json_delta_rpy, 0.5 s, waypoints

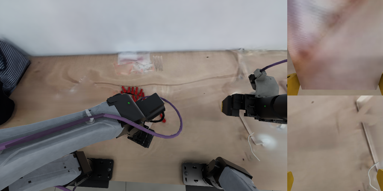R 204 -305 152, 29 -3 -96, -10 -99 0, 92. L 132 52 46, -1 1 -100, -40 -92 0, 87. Camera 53 2 555, 43 4 -90, 4 -100 -2

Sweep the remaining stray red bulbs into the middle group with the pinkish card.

{"right": {"position": {"x": 0.1, "y": 0.1, "z": -0.1}, "grip": 1.00}, "left": {"position": {"x": -37.2, "y": -69.1, "z": 10.1}, "rotation": {"roll": -1.3, "pitch": -0.2, "yaw": -8.8}, "grip": 0.76}}
